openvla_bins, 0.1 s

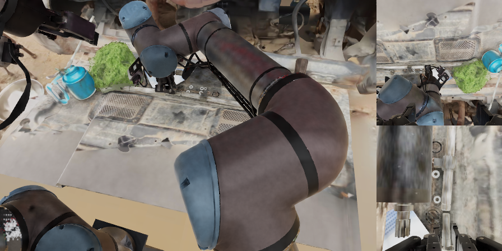R -56 -125 893, 23 45 86, -23 89 -40, 20. L -216 -170 508, 26 0 97, -95 -20 25, 87. Camera 787, -13 -45 -88

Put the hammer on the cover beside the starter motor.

128 127 112 138 127 131 130 128 128 128 128 128 128 254
